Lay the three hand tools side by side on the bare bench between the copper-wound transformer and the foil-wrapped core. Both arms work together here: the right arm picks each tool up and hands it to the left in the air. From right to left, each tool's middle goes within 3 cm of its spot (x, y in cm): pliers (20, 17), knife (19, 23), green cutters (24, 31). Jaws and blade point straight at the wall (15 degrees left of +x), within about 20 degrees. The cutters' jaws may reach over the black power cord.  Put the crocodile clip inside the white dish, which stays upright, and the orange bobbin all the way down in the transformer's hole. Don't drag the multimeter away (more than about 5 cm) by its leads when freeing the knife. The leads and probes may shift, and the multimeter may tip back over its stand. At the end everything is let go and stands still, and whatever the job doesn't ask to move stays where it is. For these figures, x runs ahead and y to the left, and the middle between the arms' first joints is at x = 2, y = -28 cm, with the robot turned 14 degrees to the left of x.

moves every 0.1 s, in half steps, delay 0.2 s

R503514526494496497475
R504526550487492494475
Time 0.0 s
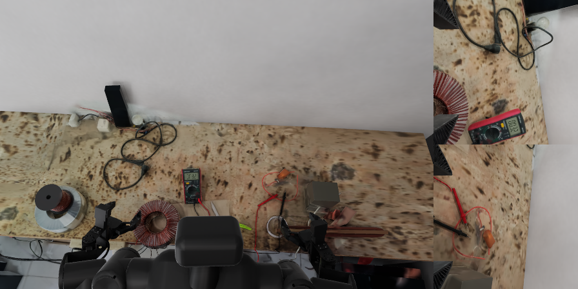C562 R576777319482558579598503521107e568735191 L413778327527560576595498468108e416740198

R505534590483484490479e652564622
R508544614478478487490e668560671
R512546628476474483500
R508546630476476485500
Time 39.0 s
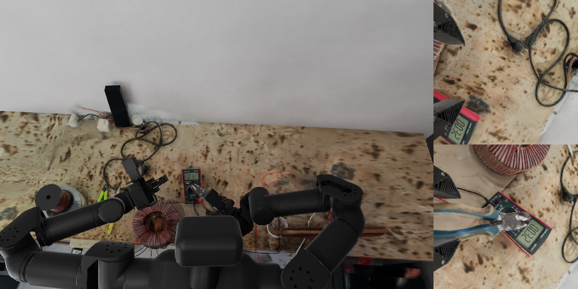C562 R497789337465581548564483575056e597709307 L445778353506588548585470544078e369718280

R515476589529494492490 L631466536491476473500e603600598
R512478585527494493490 L633468534488476471500
R509478575526494495490e503510494 L627470533489478475500
R508482566522494495490e505514491 L621466534491478479500
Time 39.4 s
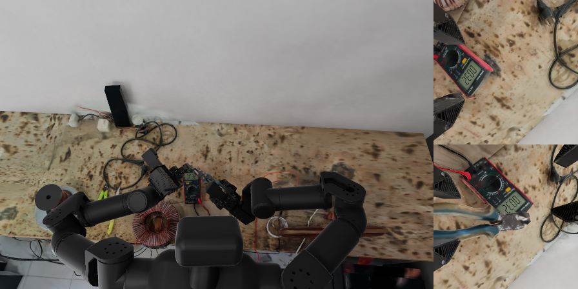C562 R500784354466571562559465573056e598708306 L471772359515590542568460561078e386732300

R506488546514496498490 L592472527494484485500
R504490532510498499490 L567480520497490488500
R500494516506498499490 L530494512497494494500
R499496506 L508500503e507490511
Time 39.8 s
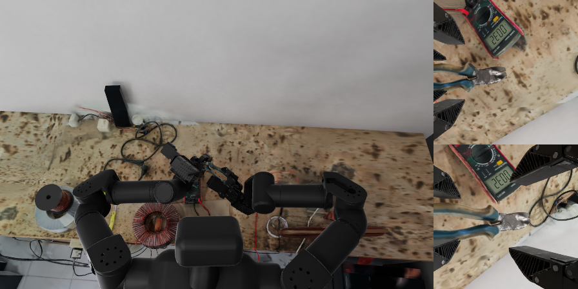C562 R501782363466566567556457571056e598709306 L488767363521589540557456569078e399729315

R496496500 L498500502e499488506
R496496500 L498498502
R496496500
R496496500
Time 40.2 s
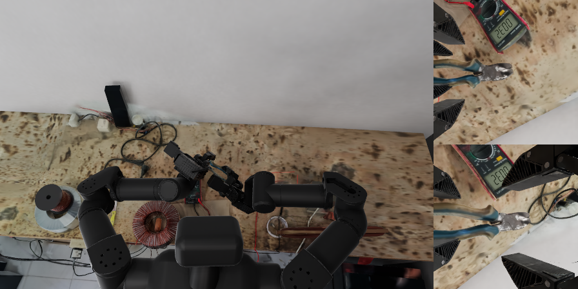C562 R501783363466566567555456571056e598709306 L488767363521589539557456570078e401728316

R496496500
R496496500
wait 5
L503518510
L506534517500498500500
L508550519
L511552521e509494509
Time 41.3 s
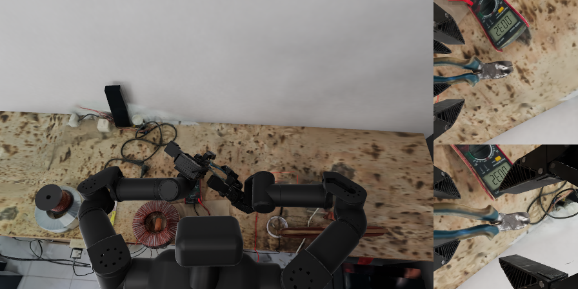C562 R501782363466565568555456571056e598709306 L489771366521589540556455570078e401728317

L508546517e507486511
L502534518
L503518510500498502460
L500508502498498500460
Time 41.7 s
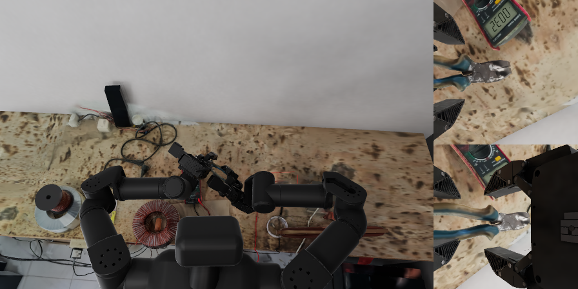C562 R501782363466565568555456571056e598709306 L491779369521589540556456570074e402729317

L502502500500500500460
L500502502500500500460
L500502502500500500460
L498502502500500500460
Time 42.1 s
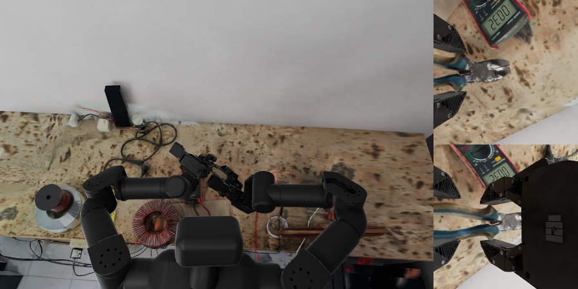C562 R501782363466565568555456571056e598709306 L491779369520589540556456570057e403729317

R500500500500500500523
R500500500500500500523
R506488487500500500520 L475494513e478472501
R516480470498500500509 L453480526e457460493
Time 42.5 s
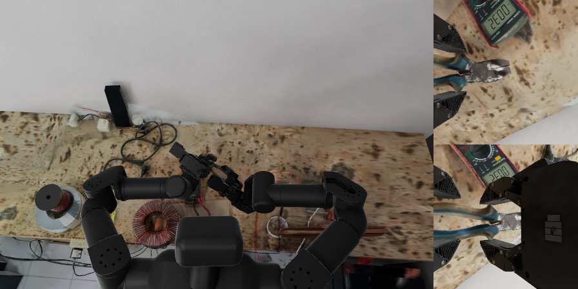C562 R501781364466565568556456570069e599708305 L491780369520590539556456571057e401728317

R523468461 L411472517499508508490
R527462456 L390476493496518515490
R526458452 L376484475493522521490
R528458452 L375488463491524523490
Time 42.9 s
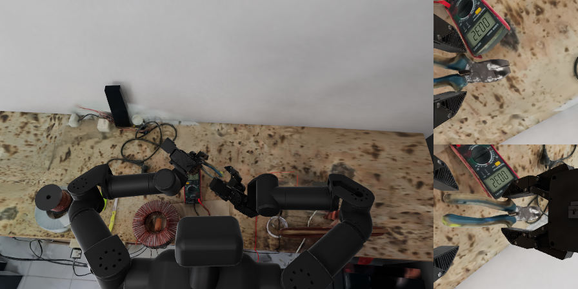C562 R504775357465565568556456571078e603706302 L475778370518592535563462568057e390721312

R524466463 L376490455491526525490
R519474472 L374490457491526525490
R512488484 L374492455491526523490
R505498493e503508494 L372494455491526523490
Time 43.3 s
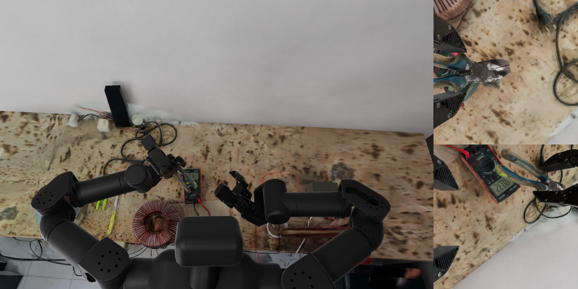C562 R508767349465565568556456570078e607702297 L447777360506597524582482555057e373710297

R504504498e500510498 L370494456489526526490
R503508496 L372496455489526526490
R503508496 L374500457489526524490
R503508496 L374508455489526522490
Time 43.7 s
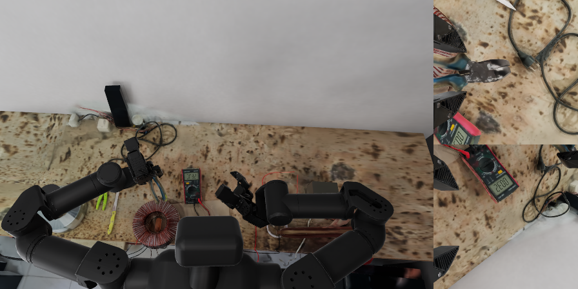C562 R508766349465564568556456570078e608702296 L422777350493598516593501537057e365704283

R504506498 L386532456484526514490
R502504498 L400554456477528509490
L433584460472526499490
L457600465469522490490
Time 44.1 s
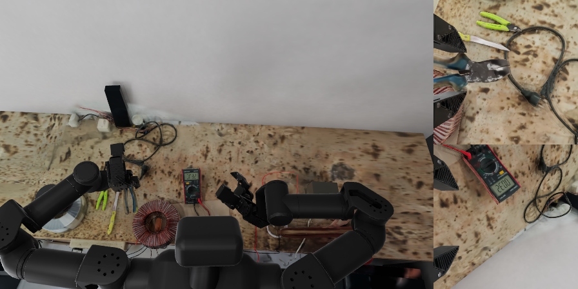C562 R508767348465565568556456571078e608702296 L401786341487599505598512516057e363703278

L482610470466520484490
L489612477468518484490
L498590482474514487490
L496566486481510492490e529546543
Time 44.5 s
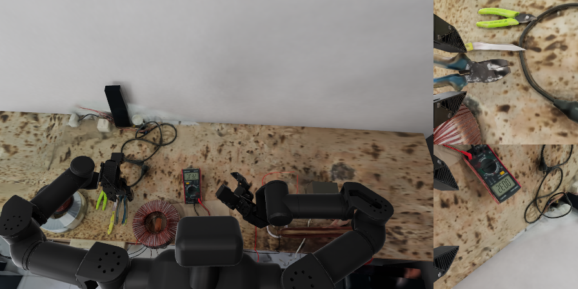C562 R508767348465565568556456571078e608703296 L397807335497599485600503499057e367709285

L500532496491506495490e517530520
L504510498
hold
hold
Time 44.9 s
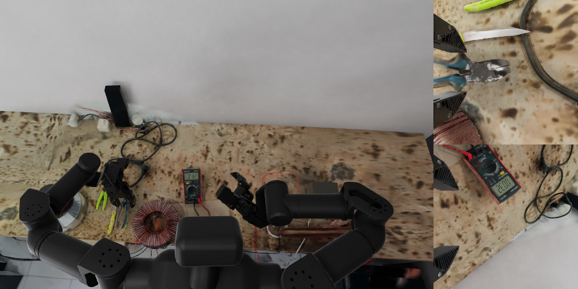C562 R508767348465565568556456571078e608703296 L397813334499598479600500496057e370714291

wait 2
L502516502
L502534502
L504544500
L504542500
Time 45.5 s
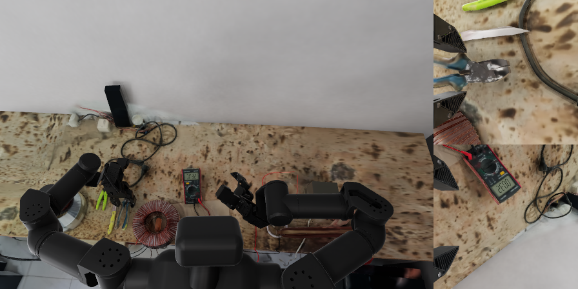C562 R508767348465565568556456571078e608703296 L397816334499598479600500495057e371715292

L502524500498498500514
L500508500498498500514
L500500502500500500512
L500500502500500500505
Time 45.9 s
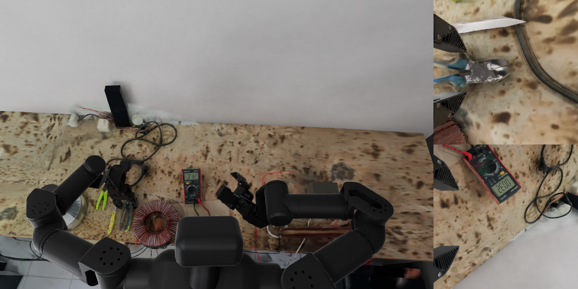C562 R508767348465565568556456571078e608703296 L397821334499598479600500496066e372717293

L500500500
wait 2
L500474500506500499500
L500446502512500501500
L499418504518500500500
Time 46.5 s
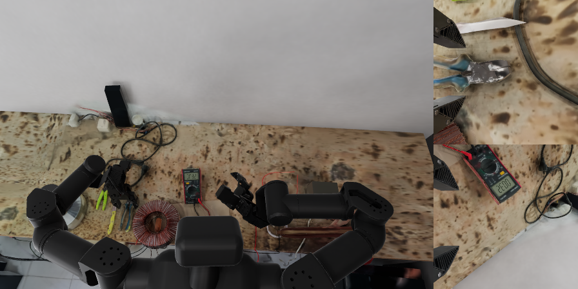C562 R508767348465565568556456571078e608703296 L398820334500598480600499496069e371715291

L500406504522502499500
L498418502520502500500
L500434502516500500500
L500464500508500501500
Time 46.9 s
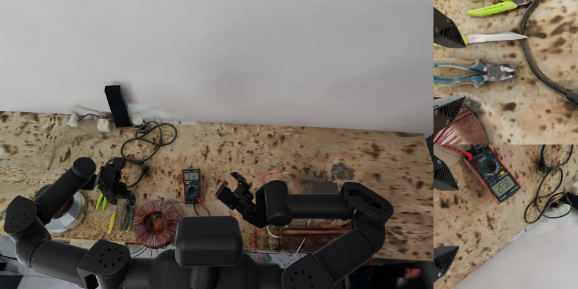C562 R508767348465565568556456571078e608703296 L397803335500600493600500496069e365708282

L500488502
L500500500
hold
hold
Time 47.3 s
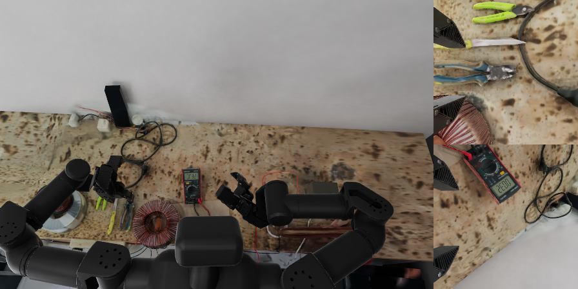C562 R508767348465565568556456571078e608703296 L397799335500600496600500496069e363705278

hold
hold
hold
hold
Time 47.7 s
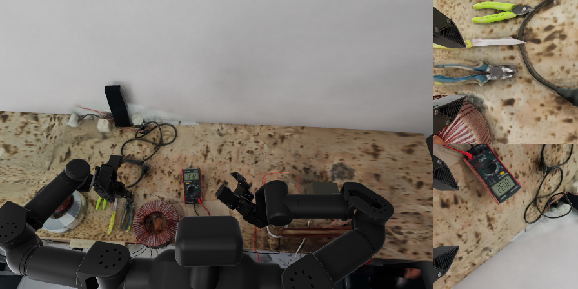C562 R508767348465565568556456571078e608703296 L397799335500600496600500496069e363705278

hold
hold
hold
hold
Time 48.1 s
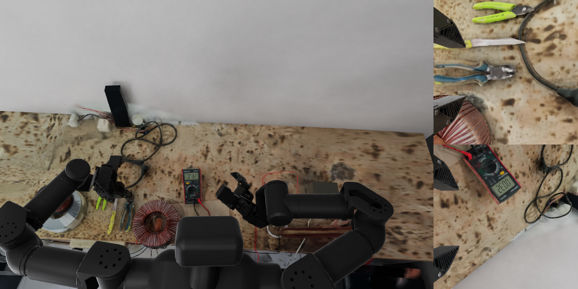C562 R508767348465565568556456571078e608703296 L397799335500600496600500496069e363705278

hold
hold
hold
hold
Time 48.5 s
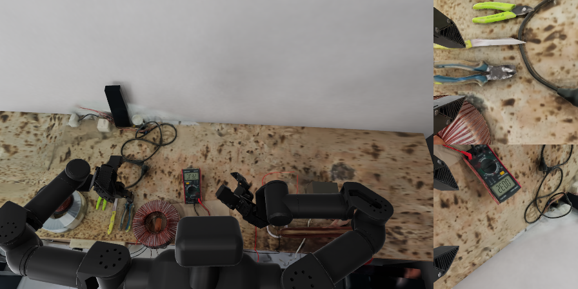C562 R508767348466565568556456571078e608703296 L397799335500600496600500496069e363705278

done
